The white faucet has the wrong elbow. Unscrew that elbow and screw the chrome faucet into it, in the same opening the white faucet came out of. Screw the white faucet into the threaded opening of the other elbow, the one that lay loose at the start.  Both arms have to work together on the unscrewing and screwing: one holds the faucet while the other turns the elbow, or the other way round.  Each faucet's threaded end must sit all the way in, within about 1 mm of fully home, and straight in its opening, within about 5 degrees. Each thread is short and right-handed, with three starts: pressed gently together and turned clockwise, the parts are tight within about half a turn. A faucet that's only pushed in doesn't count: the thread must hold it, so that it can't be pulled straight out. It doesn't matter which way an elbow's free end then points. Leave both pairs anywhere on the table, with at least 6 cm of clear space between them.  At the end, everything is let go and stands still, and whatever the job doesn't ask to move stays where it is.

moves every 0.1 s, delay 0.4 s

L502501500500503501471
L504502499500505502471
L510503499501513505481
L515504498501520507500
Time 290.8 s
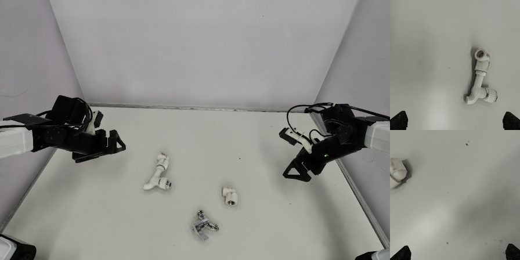C541 R577639366461587530565503575095 L437632372535580550592461497095

L524505498502530510500
L532502498503537512500
L537498499504543512500
L538498498505546513500
L536500496504547513500
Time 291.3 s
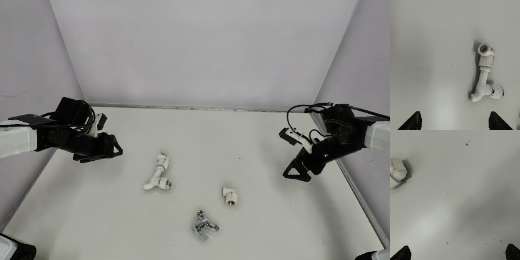C541 R577639366461587530565503575095 L438636372534583545594467490067

L535502494503548514500
L535503493503548514500
L534503492503548514500
L533503491502548514500
L531504490502548514500
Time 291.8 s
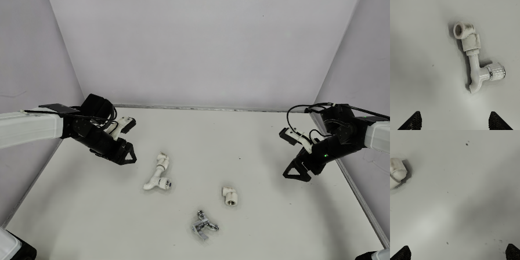C541 R577639366461587530565503575095 L450639372537589528583483447067

L530504491501547515500
L527506491502547516500
L525506491502545517500
L522506490501544517500
L518505491501540516500
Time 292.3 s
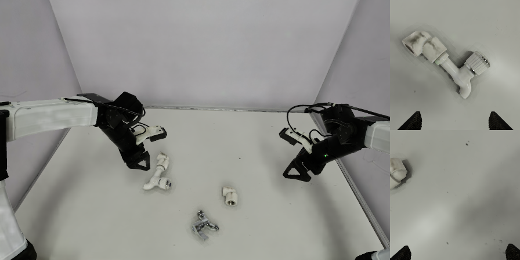C541 R577639366461587530565503575095 L463643371532594511544495410067

L515505492500536514500
L509509492500529512500
L506513492499524510500
L502513493499516507500
L501510495499510505500
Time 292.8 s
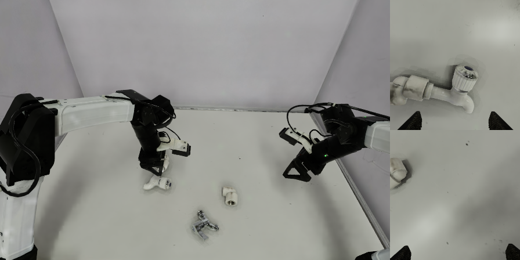C541 R577639366461587530565503575095 L475647370518598501494502400067

L500503497500506503500
L500499498500504501500
L501498497500503501500
L501498497
L501498497
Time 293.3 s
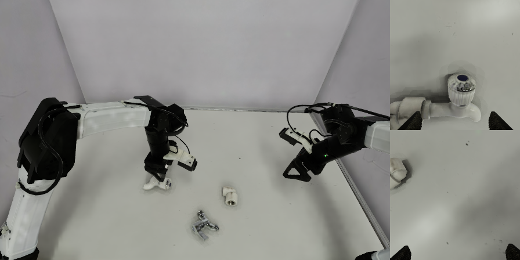C541 R577639366461587530565503575095 L477653369508600498472500404067

L501498497
L501498497
L501498497
L502498497
L501498497
L501498497
L501498497
L501498497
L501498498
L501498498
L500498499
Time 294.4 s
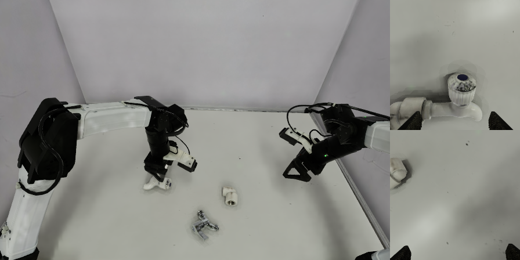C541 R577639366461587530565503575095 L477653369508600498470500405067

L500498499
L500498499
L500498500
L499498499
L499498499
L500498500
L500498500
L500498499
L500498500
L498501498
L497505497
L496515496499501500500
L495524494
L496520496
L500519499
L504516502
L503519501
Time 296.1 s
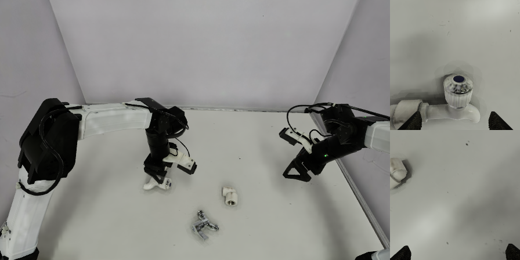C541 R577639366461587530565503575095 L477655367506600497469499405067

L502517500
L502517499
L502516499
L501515498
L500516497
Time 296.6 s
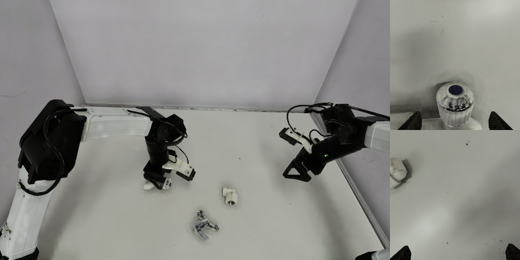C541 R577639366461587530565503575095 L476661367507600497469499405067

L500513497
L500513497
L500512497
L499511497
L499509497
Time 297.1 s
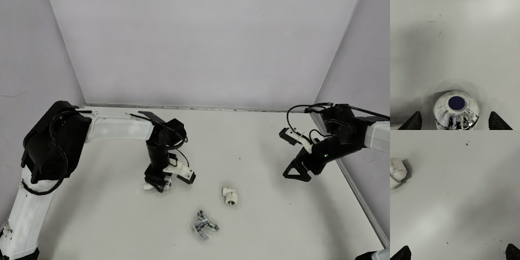C541 R577639366461587530565503575095 L476665367507600497468500405067

L499507497
L499506497
L499506497
L499506497
L499506497
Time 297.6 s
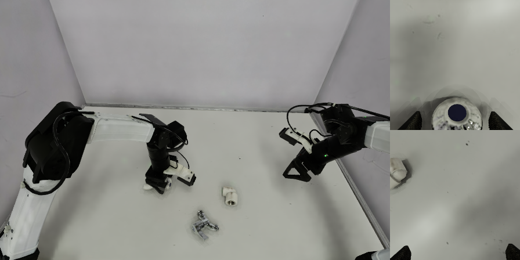C541 R577639366461587530565503575095 L477667367507600498468500405067

L499506497
L499506497
L499505497
L499504497
L499502498
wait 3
L500500499500500500460
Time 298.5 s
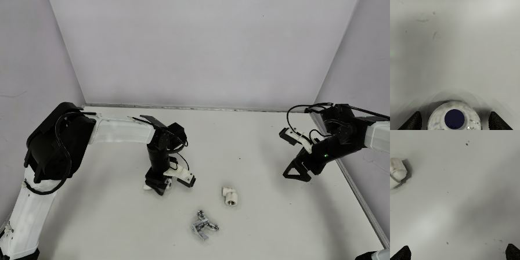C541 R577639366461587530565503575095 L477668366507600497468499405067

L500500499500500500460
L500500499499500500460
L499500498499500500463
L499500498499500500463
L499500498499500500463
R496499497499499502469 L499494498
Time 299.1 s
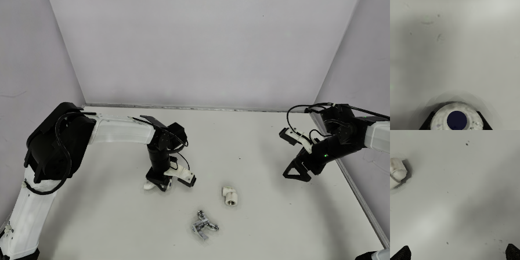C541 R577639366461587530565503575095 L477669367508600498468501405038

R491498494497498505469 L499487498
R479495486494496512479 L500470495499501500490
R468492479490494519500 L501452493500503500490
R451487468486491529500 L509441474504515501490
R439484460482489536500 L519432458510527499490
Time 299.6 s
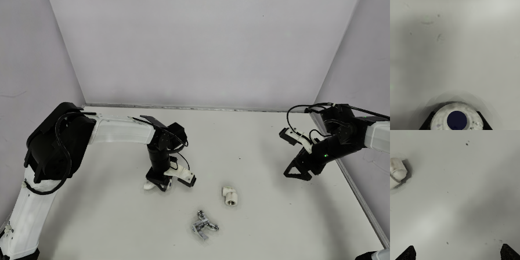C541 R577639366461587529565504576075 L477669367508600498468501405038

R431482453479488541500 L526435441514538499490
R429478451477487544500 L525445432516544500490
R429475453477488544500 L519460433516544503490
R431471458479488545500 L515469438516543504490
R435472464482490541500 L513471449516539503490
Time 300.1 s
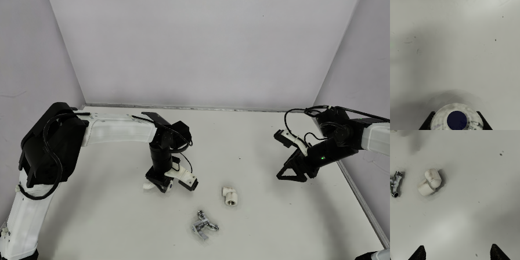C541 R565637358441579516556526579064 L480659358505600498455500411038

R440472471484491538500 L512470456516536501490
R448473482490494530500 L510470467514529500490
R455473491495495524500 L508472474512524500490
R466475499500497517500 L504476486510516499490
R475480502501498512500 L503477494508511499490
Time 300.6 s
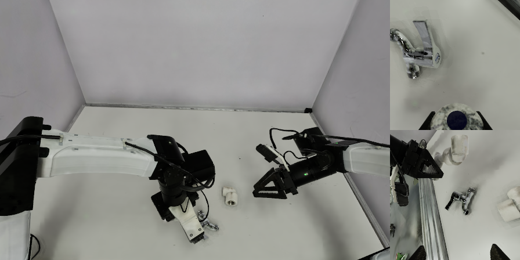C541 R540635339412547488526566570064 L491649329505599509414509450038

R486484503502499508500 L502478501507506497490
R492488502502499506500 L501478505506503497490
R496492501501499504500 L502478506505502496490
R497495499501498503500 L502478506505501496490
R498496499501498503500 L502478506504501496490
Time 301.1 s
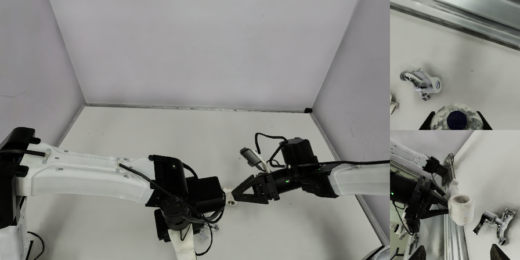C541 R527631335405527482509576565064 L494646317506599515404510475038

R498497498501498502500 L502478505504501496490
R498497498501498502500 L502478505504501495490
R498496498501498502500 L503478505504501495490
R498496498501498502500 L503478505504500495490
R498496498501498502500 L503478505504500495490
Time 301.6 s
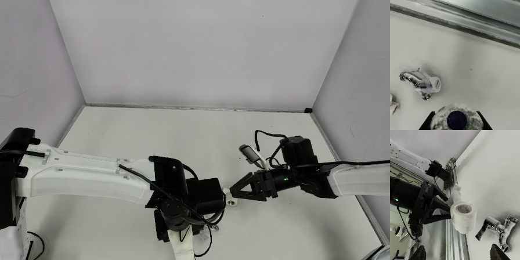C541 R526630335405525483508575565064 L493646317505599516403509477038

R498496498501498502500 L503478505504500495490
R498496498501498502500 L503478505504500495490
R498497498501498502500 L503478505504500495490
R499497499501498502500 L503478505504500495490
R499497499 L503480505504500495490
R499498500 L503484504503500496490
R499498500 L503491503
R499498500 L503497502
R499497500 L503499501
R499497500 L503499501
R499497500 L503499501
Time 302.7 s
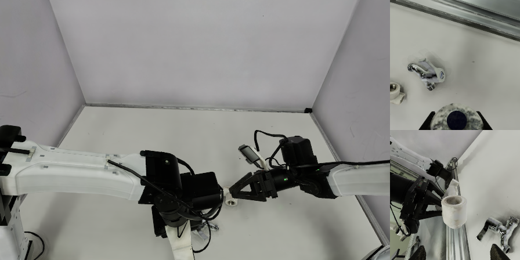C541 R525630335405524482507575565064 L493641318509598519403513478038

R499497500 L503499501
R499497500 L503499501
R499498500 L503499501
R500498500 L503499501
L503499501
L502499500
L501501500
hold
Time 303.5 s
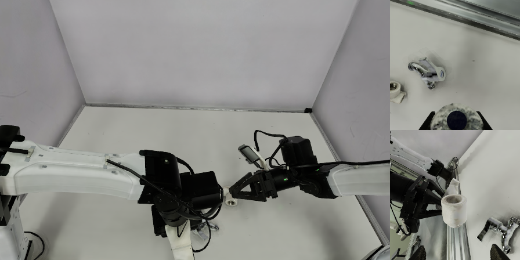C541 R525629335405524482506575566064 L493641319509598520403514478038

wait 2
R496499500500499501495 L499502500
R492498499500498502495 L497502499
R482500497500498502500 L497502499
R474501495500498502500 L497502499
R478500497 L497502499
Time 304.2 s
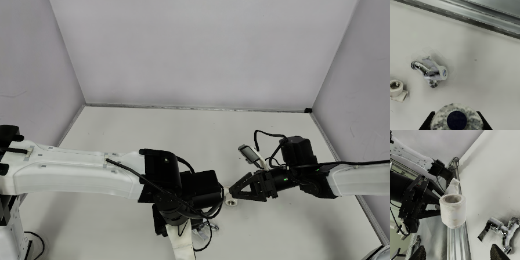C541 R525629335405524481506575566063 L494640319510597520404515478038

R479500502 L497502499
R481499506502504501500 L497502499
R480500506502504501500 L497502499
R483500506502504500500 L497502499
R485498507503504500500 L497502500
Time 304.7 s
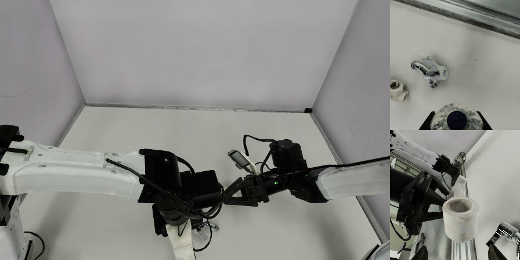C541 R519631330406521474500577564060 L494640319510597520404514478038

R486496509504505501500 L497502500
R486497509504505501500 L497502500
R486499508503504501500 L497502500
R488498509503504500500 L497502500
R488497509503504501500 L497502500
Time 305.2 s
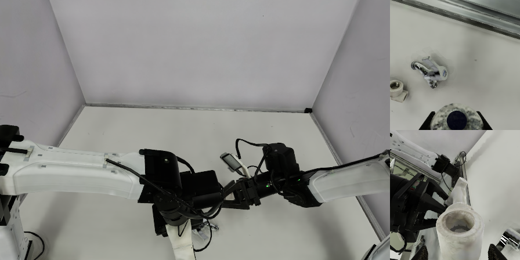C541 R514632329406521474500578563060 L494640319510597520404514478038

R489496509503504501500 L497502500
R491496508503504501500 L498501500
R493497508503504500500
R494495509503504501500
R495495509503504501500
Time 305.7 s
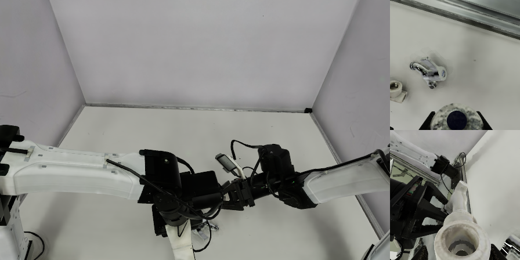C541 R511633329406521475500577564060 L494641319509598520403514478038

R495495509503504501500
R495496509503504501500
R495496508503504500500
R495496508503503500500
R496496508503503500500
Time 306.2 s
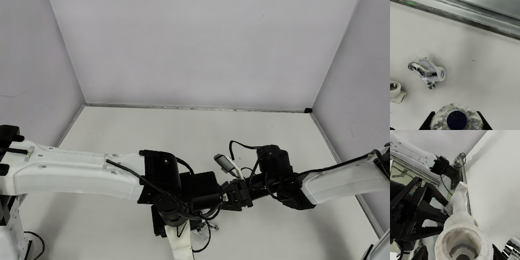C541 R510633329405521475501577563060 L493641319509598520403514478038

R496496508503503500500
R496498507502503500500
R497498507502503500500
R497498507502503500500
R497498507502503500500
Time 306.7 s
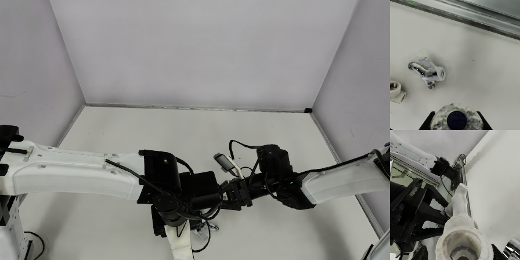C541 R510632329405521476501577564060 L493641318509598520403514478038

R497498507502503500500
R497498507502503500500
R497498507502503500500
R497498506502502500500
R498499504
R499500502
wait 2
R500501501500501500460
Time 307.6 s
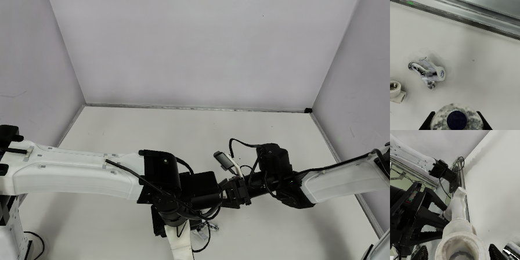C541 R509632331405521478502576565060 L493641318509598520403514478038

R500501501500501500460
R500501501500501500460
R500500499500500500462
R500500499500500500462
R500500499500500500462
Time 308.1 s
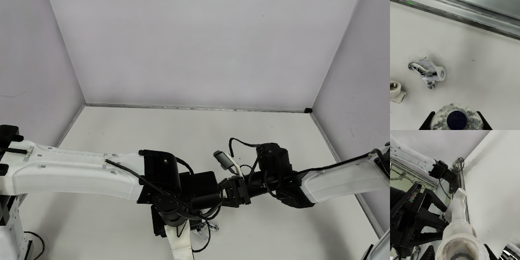C541 R509632331405521478502576565042 L493641318509598520403514478038

L500500500499500500526
L500501500499500500526
L500500499499500500525
L501501498
hold
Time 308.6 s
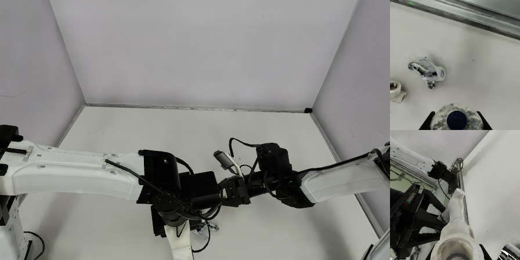C541 R509632331405521479503576565038 L493641318509598520403514478038

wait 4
L500494498
L499488497
L499473497498494497500
L500458497496488492500
L502457502492477485500
L502464504488468480500
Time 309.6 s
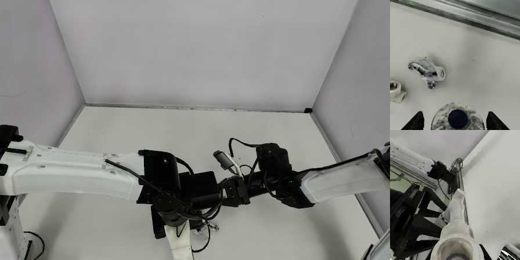C541 R509632331405522479503576565038 L493641318509598520403513478062

L501476508484461477500
L503485510481458477500
L505490509479458476500
L510488510478458474500
L511485511477458472500
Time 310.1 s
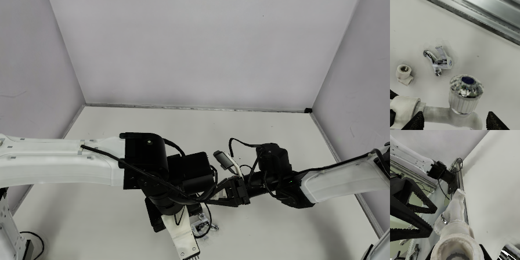C541 R509632331405522479503576565038 L493629319518597518411524461062

L512481512476459471500
L512479512475460470500
L512478512474461469500
L511479512472462469500
L510478513470464468500
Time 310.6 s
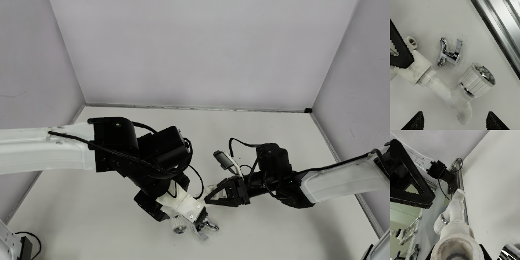C541 R509632331405522479503576565038 L490625324535593512449529419062

L509477514469466467500
L508476514469467467500
L507475512467469466500
L506474511467471466500
L502476511465474465500
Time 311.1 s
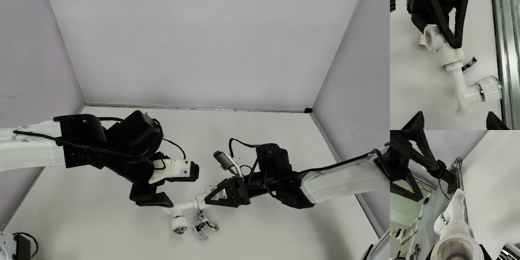C541 R509632331405522479503576565038 L488620329557582509501511401062

L500476510465476465500
L497478508463479464500
L495478505463481463500
L492481501462484463500
L489482498462487462500
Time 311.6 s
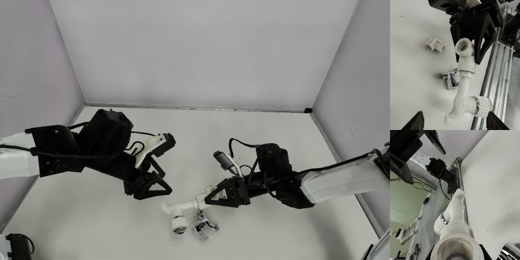C541 R509632331405522479503576565038 L484617333577563511537469412062

R498495500499501501490 L486485493462491463500
R497491500497502503490 L484487489462493463500
R492479501493506506490 L484488484466497466500
R489469502490509509490 L484488481469500468500
R487464505489512510490 L489484483476502471500
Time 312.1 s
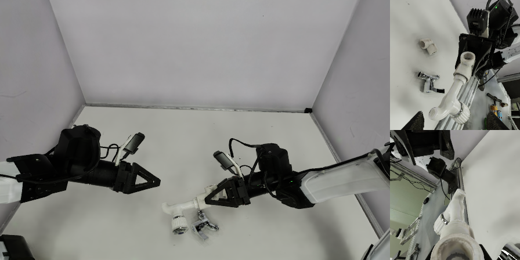C541 R509632331405521479503576565038 L477619334591539512539423450062

R487461508489513510490 L494482486482502474500
R491466511492513509490 L503480491490502479500
R493472511494511507490 L508478495497501483500
R496482511497509505490 L507476498502500487500
R498488510498507503490 L504479499504500490500
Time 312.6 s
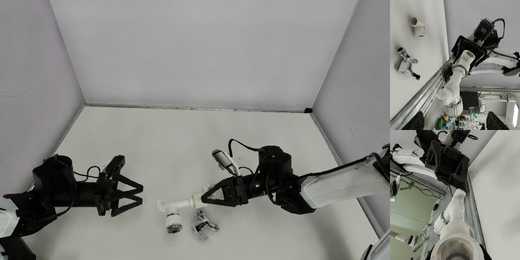C541 R506626329403514481501583556038 L469624329598514511515401494062

R499491509500506502490 L501484501504499493500
R499493508501506502490 L500490501503499495500
R499493508501505502490 L500494501502499497500
R499493508502505502490 L500496501501499498500
R499493507502505502490 L500497501
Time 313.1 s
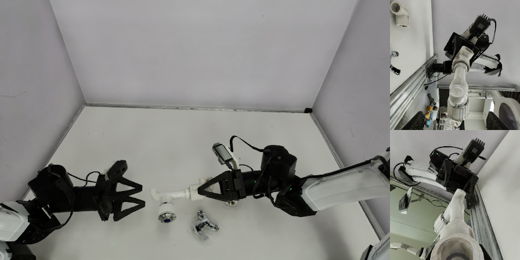C541 R504620329401507485499587550038 L471621327600502509501400502062

R500494507502505502490 L500497501
R500494508502505501490 L500497501
R500494507502505501490 L500498501
R499494508502505501490 L500498501
R499494508502505501490 L500498501
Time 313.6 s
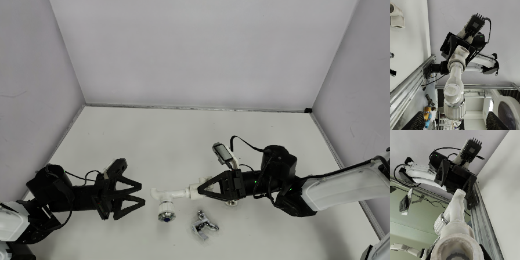C541 R504620330401507486499587549038 L471620327600500509500400500062

R499495508502505501490
R499495508502505501490
R499495508502505501490
R499495507502504501490
R499495507502504501490
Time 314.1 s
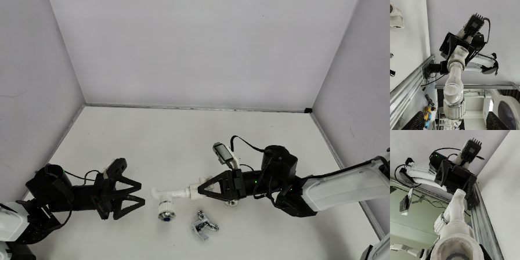C541 R504620329401506486499587549038 L471619327600499509499400500062

R499495506502504501490
R499495506502504501490
R499495506502503501490
R500495505501503501490
R500495505501503501490
R500495505501503501490
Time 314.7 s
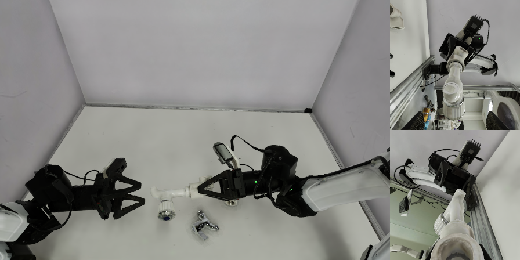C541 R504620330401506487499587550038 L471619328600499510499400500062

R500495505501503501490
R500495505501503501490
R500495505502503501490
R500495504501502501490
R499497503
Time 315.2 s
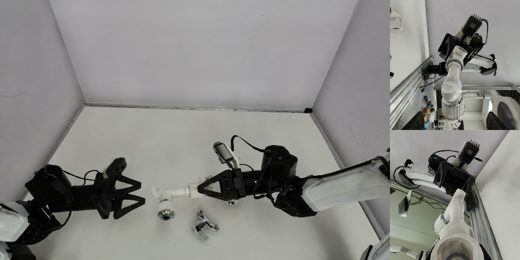C541 R504620330401507488500587550038 L471619328600498510498400500062

R499498503
R499498503
R500501501 L504501499500500499491
R500504499499499499490 L507502498500499499491
R500504499 L515501499499498498493
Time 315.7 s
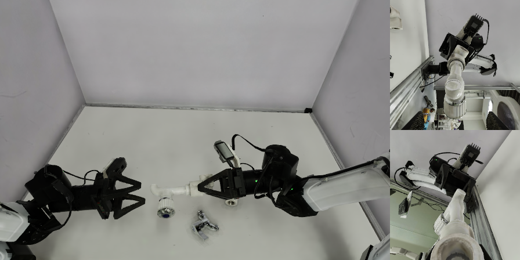C541 R504619331401506489500586550038 L471619328600498510498400500062

R500503499 L520497501500497496500
R500504499 L525493505501496496500
R500504499 L527488510503495495500
R500504499 L521479513505495493500
R500504499 L520476514506495492500
R500504499 L517479513505495494500
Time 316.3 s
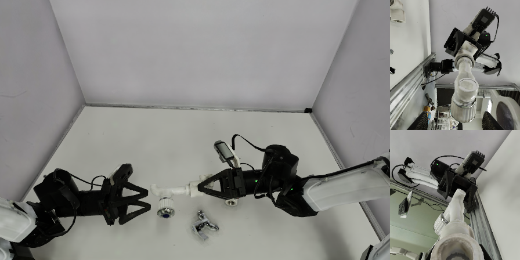C541 R504619331401506489500586550038 L475623325600501508501400504054

R500504500 L518481510504497494500
R500503500 L516482509504497495500
R500503500 L514485509504497495500
R500503500 L513485508504498496500
R500503500 L513485508504498496500
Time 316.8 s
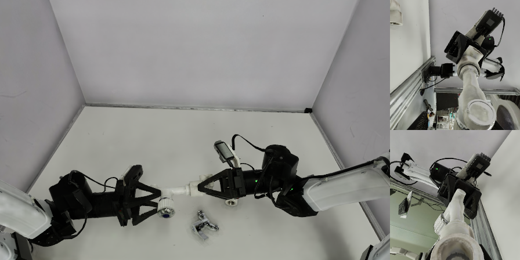C541 R504619331401506489500586550038 L482623326599499511499400503054

R500503500 L513484508504498496500
R500503500 L512486507503498496500
R500503500 L511487507503499497500
R500503500 L509487507503499497500
R500503500 L507486506504499496500
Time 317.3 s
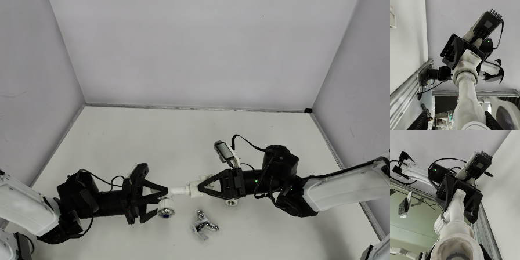C541 R504619331401506489500586550038 L486622327599498512498400502054

R500503500 L506488505503499497500
R500503500 L505489505503499497500
R500503500 L505487504503499497500
R500503500 L505487505503499497500
R499503500 L505487504503499497500
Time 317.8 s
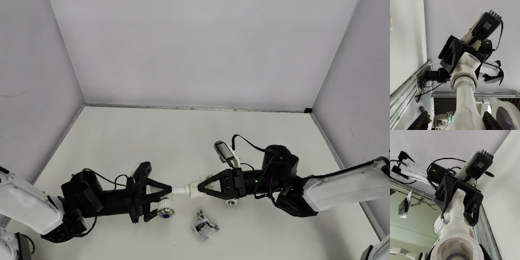C541 R504619331401506489500586550038 L488622328599498513497400502054

L504487504503500497500
L504487504503500497500
L504487504503500497500
L504488504503500497500
L504488504503500497500
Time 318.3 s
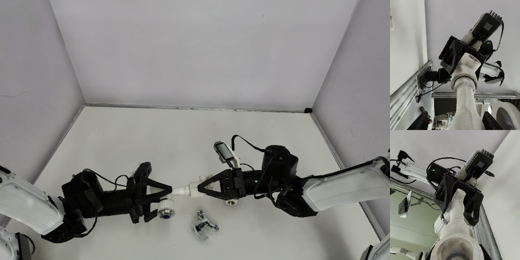C541 R504619330401506489500587550038 L488622328599498513497400502054

L504488504503500497500
L503490503503500497500
L503490503503500497500
L503490503503500497500
L503491503503500498500
L503491503503500498500
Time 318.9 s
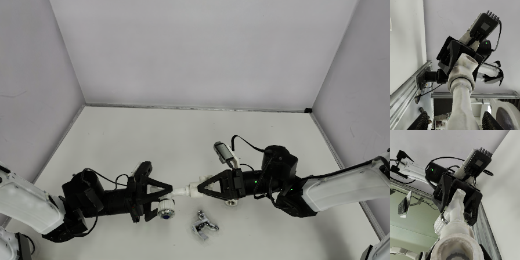C541 R504620330401507489500587550038 L489621328599497513497400502054

L503492503502500498500
L502494502
L502494502
L501495502
L501494502
L501494502
L502495502
L502495502502500499460
L502495501502500499460
L502495501502500499460
L501494502502500498474
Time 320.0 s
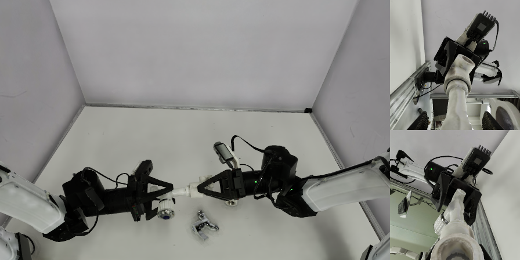C541 R504620330401507489500587550038 L489620328599496513496400501054

L501495502502500499474
L501494502502500499474
R500499500508500501490 L502494502
R500498500516499502490 L502495502
R500498500533498505490 L502495501
